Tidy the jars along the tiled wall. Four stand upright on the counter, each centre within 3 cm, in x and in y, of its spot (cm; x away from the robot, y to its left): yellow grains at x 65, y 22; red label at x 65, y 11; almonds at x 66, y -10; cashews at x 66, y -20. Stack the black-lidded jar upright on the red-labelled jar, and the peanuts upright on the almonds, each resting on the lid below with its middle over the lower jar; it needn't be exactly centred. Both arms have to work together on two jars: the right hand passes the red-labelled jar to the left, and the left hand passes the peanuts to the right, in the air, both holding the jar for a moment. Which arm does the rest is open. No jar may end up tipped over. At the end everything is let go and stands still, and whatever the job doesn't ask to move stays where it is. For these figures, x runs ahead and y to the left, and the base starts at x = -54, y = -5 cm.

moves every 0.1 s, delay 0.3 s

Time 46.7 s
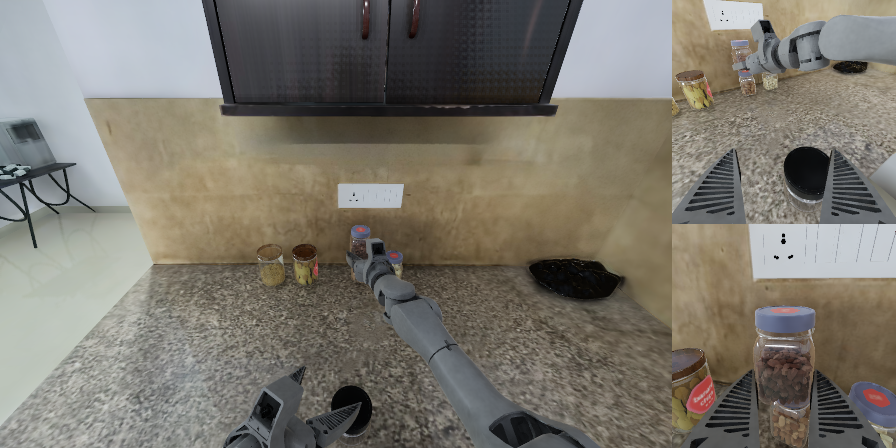C530 R520636442485529594599499516073e548597277 L498638324547549573584501446118e412573194 E500530

R501502503 L500512487
L500504495
hold
hold
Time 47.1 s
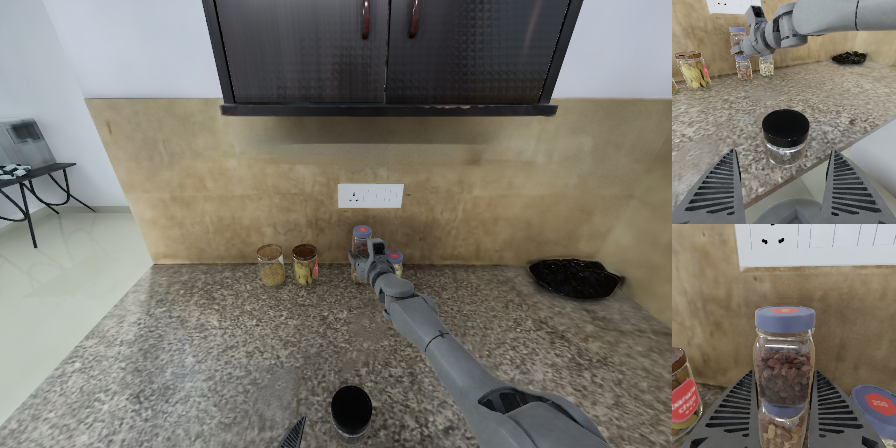C530 R522640447485529595599499516073e547594283 L498650310545550574586500448118e413566187 E500530

hold
hold
R501499500501500500523 L504504507
R501499500501500500523 L508509513
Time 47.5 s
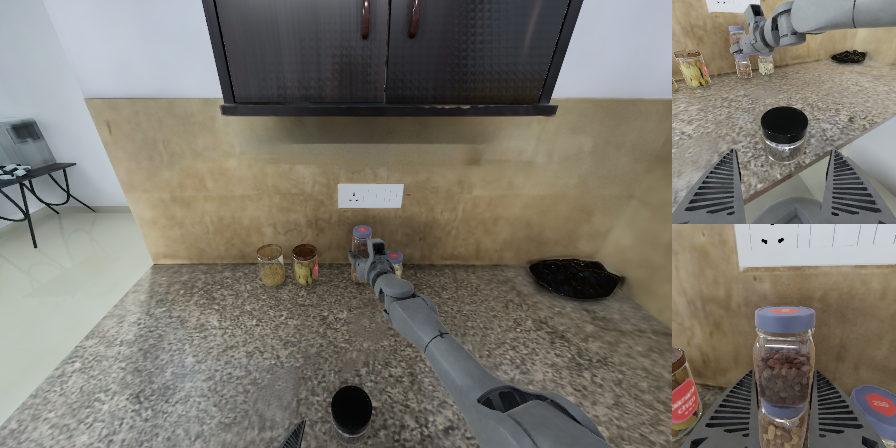C530 R522640447485528595599499516073e547594283 L498650309545550574586500448118e413566187 E500530

R500500500500500500516 L512517525
L517522533
R501496493 L515519532
R502491486 L512514528
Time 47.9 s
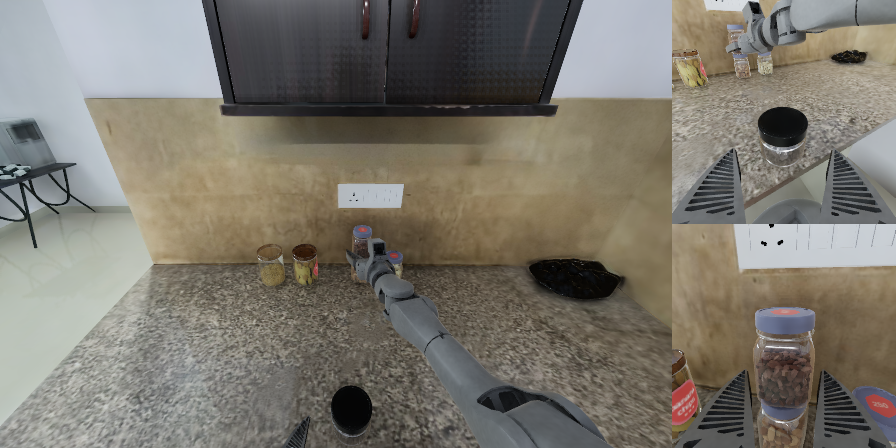C530 R522639447485528595599500515092e547594283 L501653312545550574586500448118e415570189 E500530

R509489471 L509511520500500500492
R516488459 L506508514500500500492
R524493449 L503505507500500501484
R530496444 L501502503500500501484
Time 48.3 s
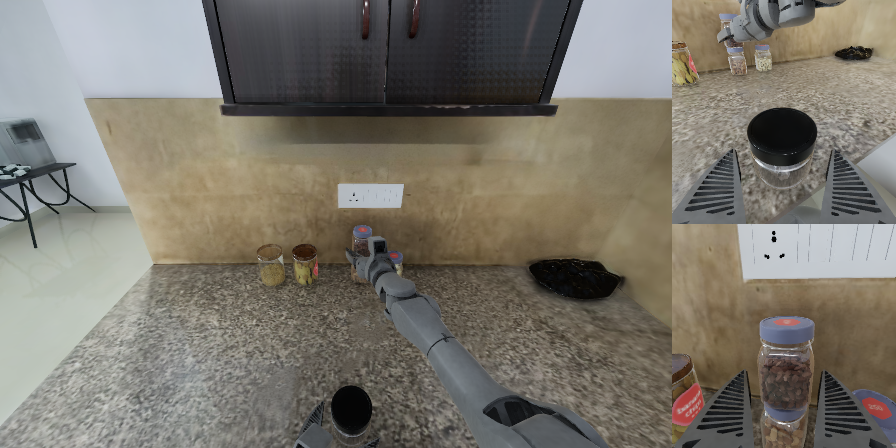C530 R523634442485527595599500516093e550598275 L508660324545550574586500448115e421582197 E500530

R531500446 L499502501499500500484
R529502450 L499502500499500500484
R521503462 L499501500499500500484
R514504472 L499501500500500500484
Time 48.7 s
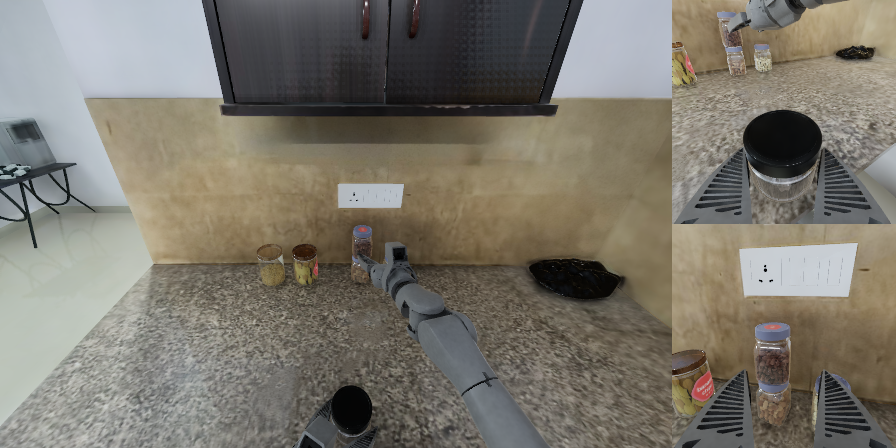C530 R532629425485526595599500515093e556604259 L509661325545550574586501448093e422585199 E500530

R507504485 L499494502500500500492
R502505494 L499486503500500500492
R499503498 L499472506500500500492
R499502498 L498464507
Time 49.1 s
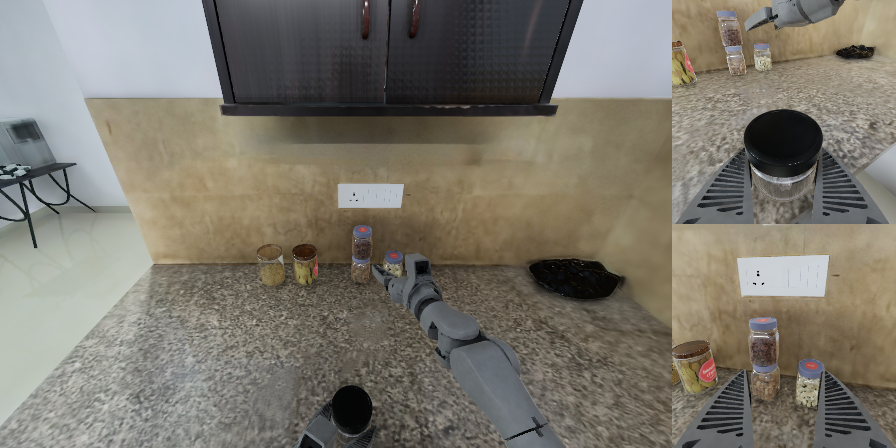C530 R541628412485527595599499515093e562606246 L508661326544550574586501448090e422584199 E500530

R499502499 L498468507
R499502499 L499476505
L500487502
L500494501
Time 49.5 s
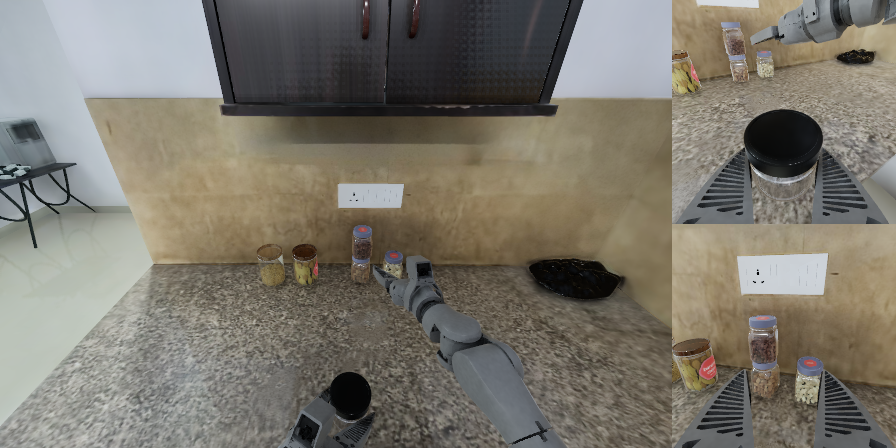C530 R541629411485527595599499515093e562606245 L508651328544551574586500448090e421584199 E500530

L500498500
L500497500
L500497500
L500498500
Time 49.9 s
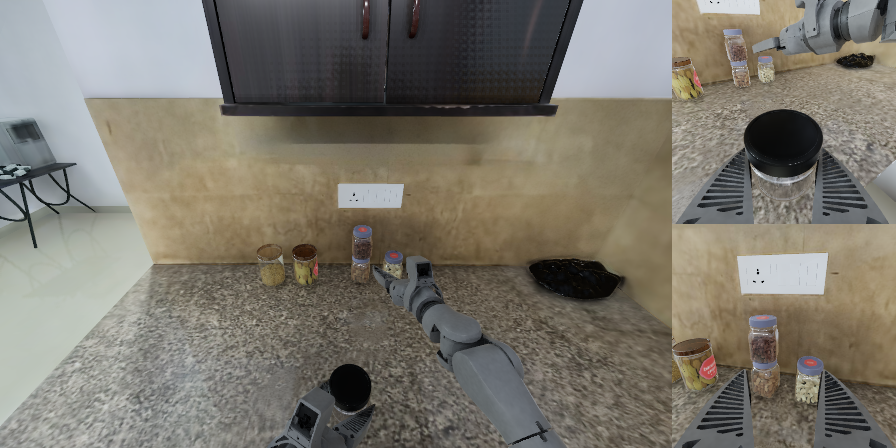C530 R541629411485528595599499515093e562606245 L508647329544551574586500448090e421583198 E500530

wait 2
L497496510
L494494518500499500490
L490490535500497499490
L487487546500496498490
L484483555501496499490
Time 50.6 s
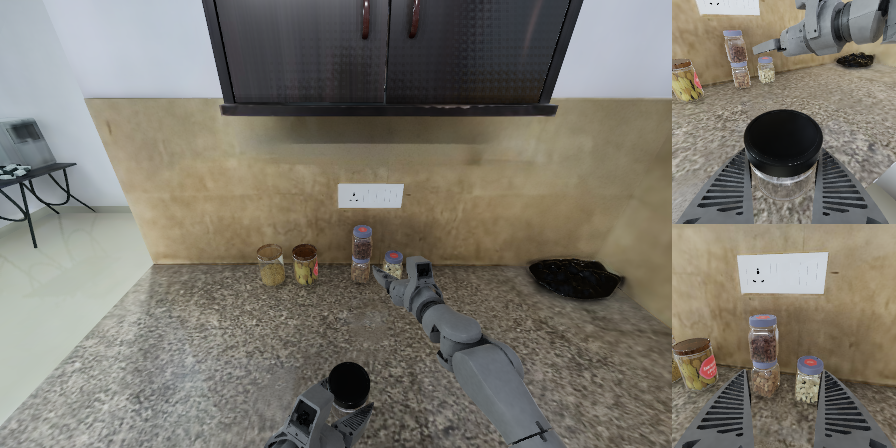C530 R541629411485528595599499515093e562606245 L507646331544551574586501448090e421584200 E500530

L485481557501496499490
L485480558501495499490
L485482558501494499490
L486482558501494499490
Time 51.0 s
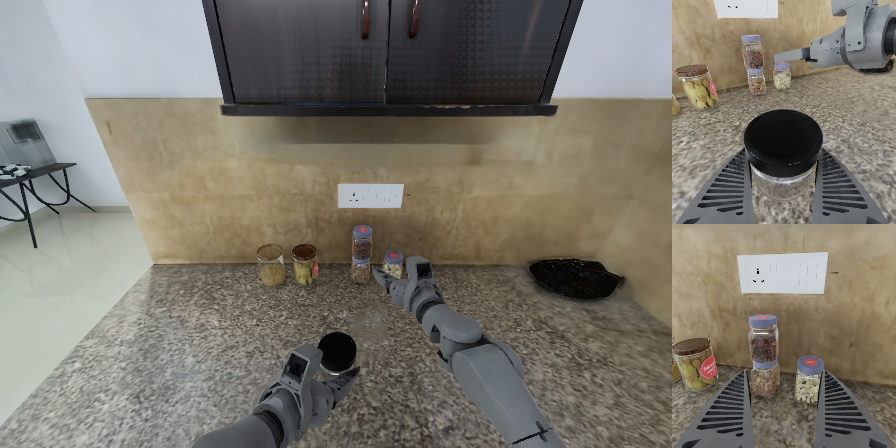C530 R541629411485528595599499515093e562606245 L499641352540551576588501453090e426594213 E500530

L486482558500494499490
L486481558500494499490
L486481559501494499490
L486482559501494499490
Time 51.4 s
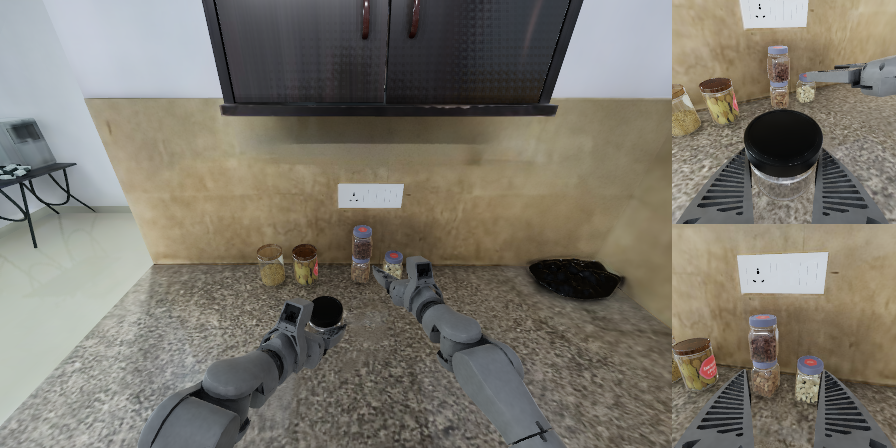C530 R541629411485528595599499515093e562606245 L493636374533551579592501461090e431602232 E500530

L486482558501494499490
L487482558501494499490
L488482558500494499490
L488482558500495499490
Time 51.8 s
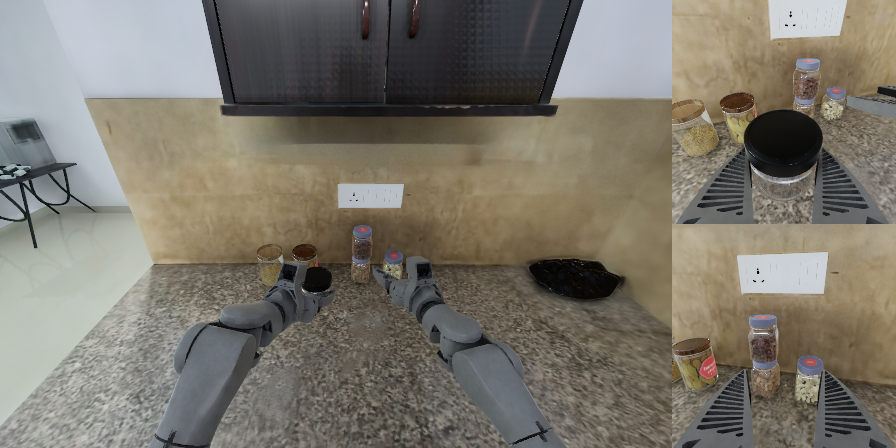C530 R541629411485528595599499515093e562606245 L486630397526551582595501470089e436604253 E500530

L488481559501496499490
L487483559501496499490
L488483560501496499490
L490489555
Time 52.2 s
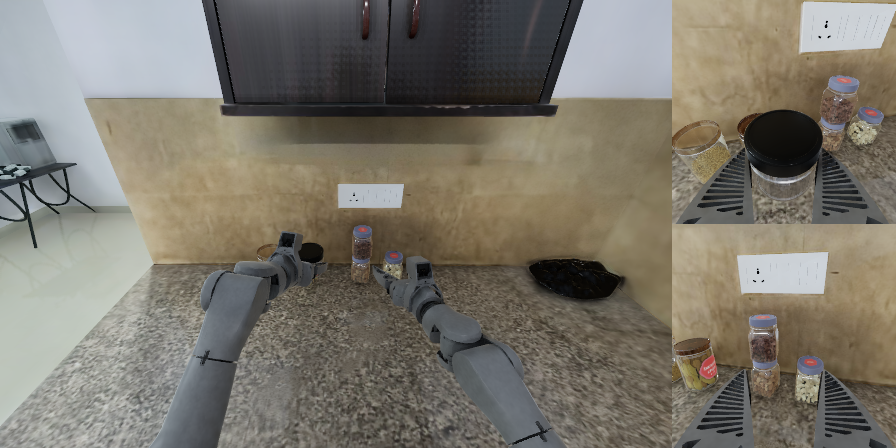C530 R540629411485528595599500515093e562606245 L480626419519552584597501477089e440600273 E500530

L492495549
L495504533
L498509520
L501511510
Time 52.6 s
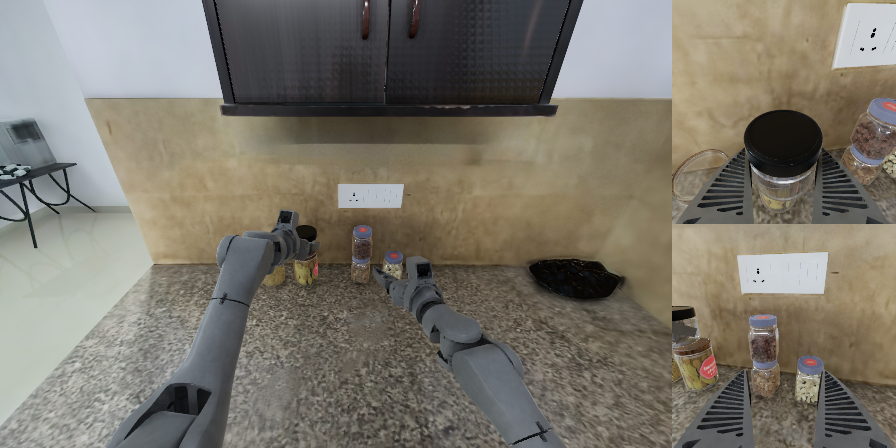C530 R540629411485528595599500515093e562606245 L474625441516552584598501481089e440593288 E500530

L501508505
L502502503
L502501501
L502501500
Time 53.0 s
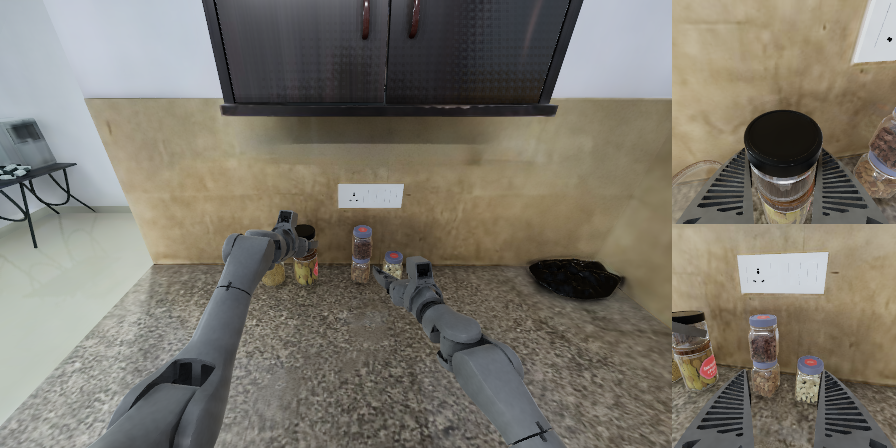C530 R540629411485528595599500515093e562606245 L473628446516551585598501481089e440590293 E500530

L502501500
L502501500
L502501500
hold
hold
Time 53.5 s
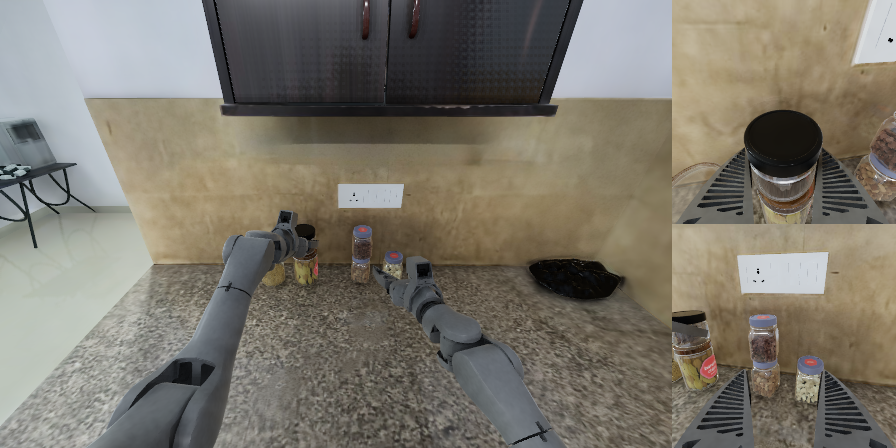C530 R540629411485528595599500515093e562606245 L473628446516550585598501481089e440590293 E500530

hold
L500501499500500500523
L500501499500500500523
L500500500500500500516
hold
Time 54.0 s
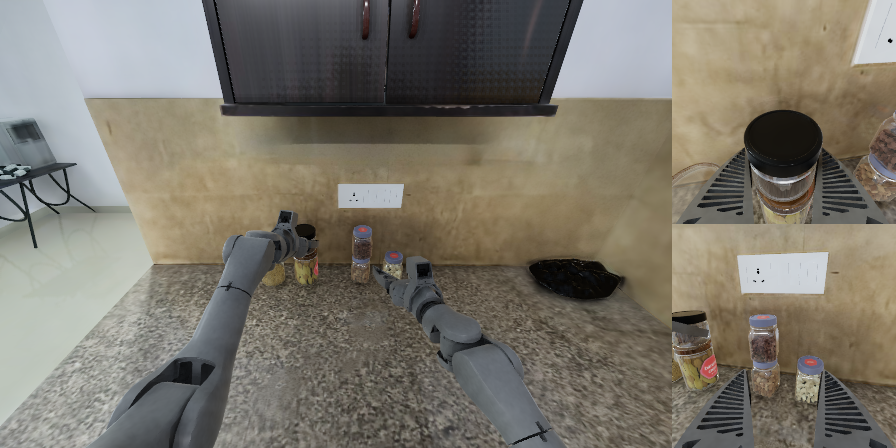C530 R540629411485528595599500515093e562606245 L474629446517550585598501481092e440590293 E500530

hold
hold
hold
hold
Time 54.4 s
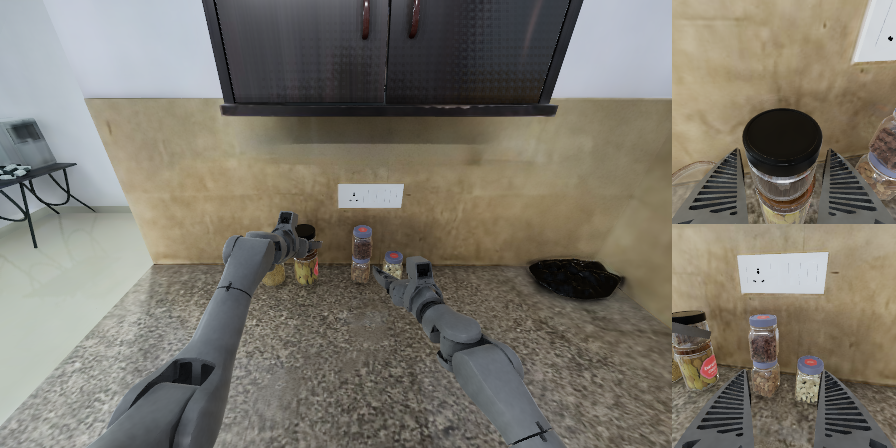C530 R540629411485528595599500515093e562606245 L474629446517551585598500480109e439591292 E500530

hold
L499495493
L498491486
L493488472
L490484462
L483484453
L477486448
L470493452
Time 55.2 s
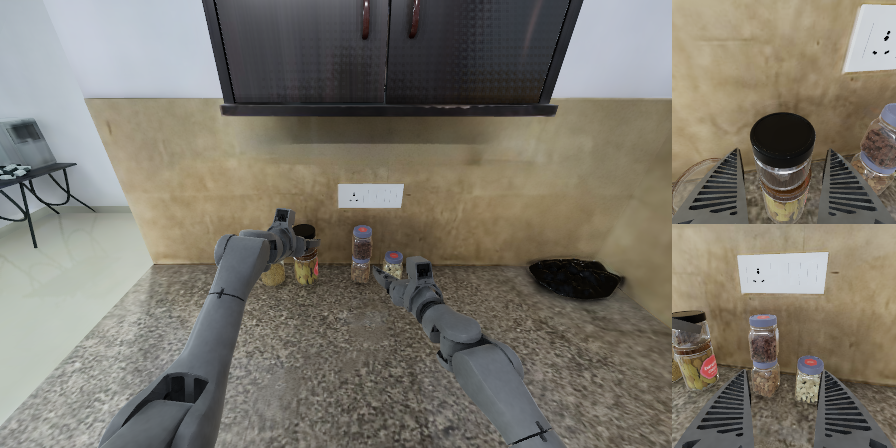C530 R540629411485528595599500515093e562606245 L472622437517550585598501481109e437594286 E500530

L468499458
L473504470
L481506480
L491505489
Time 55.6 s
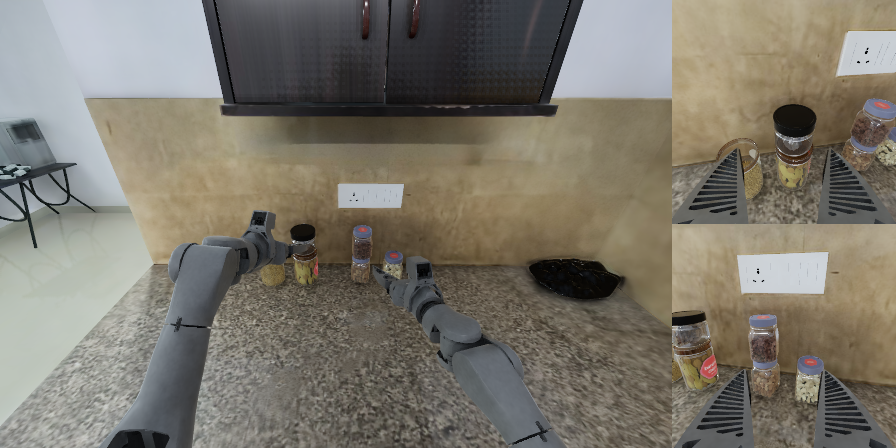C530 R540629411485528595599500515093e562606245 L462616421517549585598500481109e432598275 E500530

L497504495
L500503497
L500502498
L500502498
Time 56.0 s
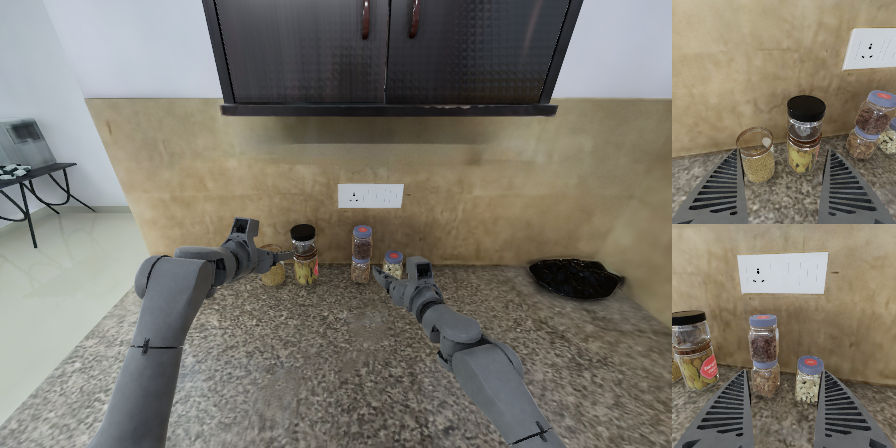C530 R540629411485528595599500515093e562606245 L455617415516550585598501481109e427599268 E500530

L500502498
hold
hold
hold
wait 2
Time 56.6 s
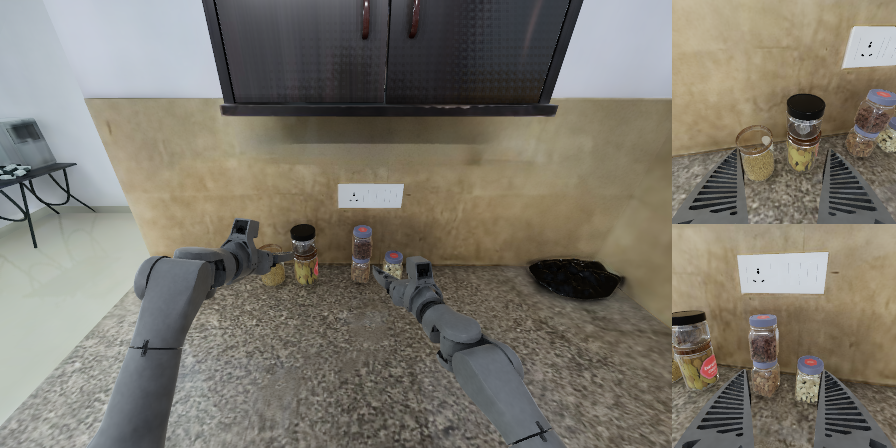C530 R540629411485528595599500515093e562606245 L455617415517550585598501481109e427599268 E500530

hold
hold
hold
hold
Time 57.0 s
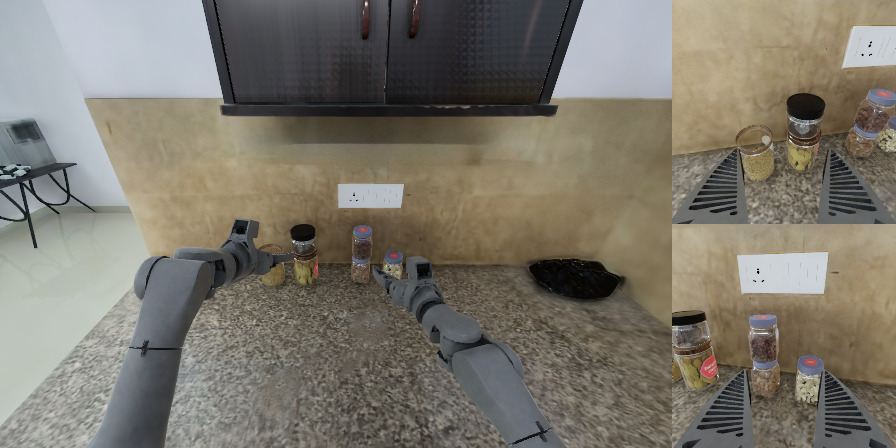C530 R540629411485528595599500515093e562606245 L455617415517550585598501481109e427599268 E500530

hold
hold
hold
hold
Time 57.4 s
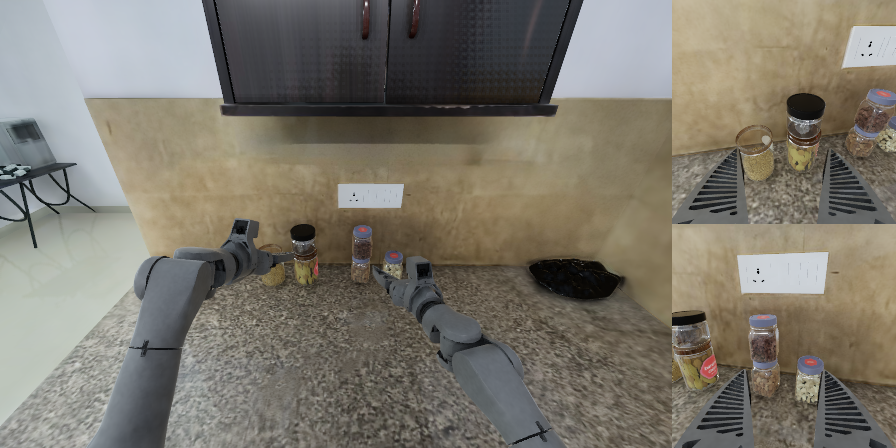C530 R540629411485528595599500515093e562606245 L455617415517550585598501481109e427599268 E500530

hold
hold
hold
hold
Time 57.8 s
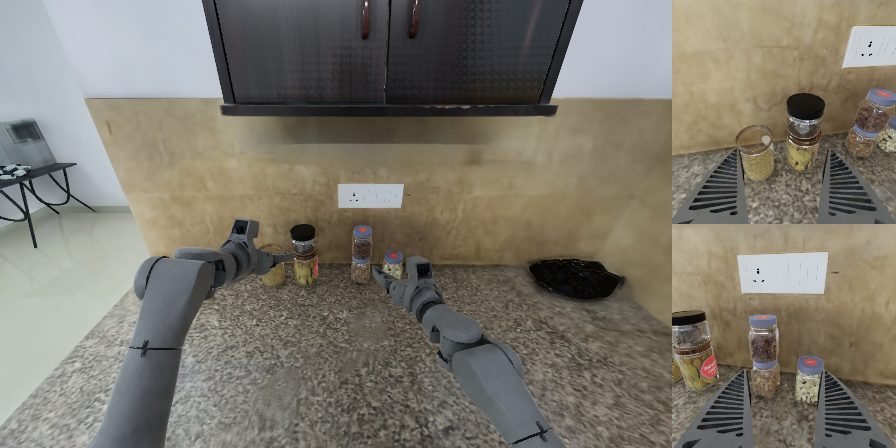C530 R540629411485528595599500515093e562606245 L455617415517550585598501481109e427599268 E500530

done
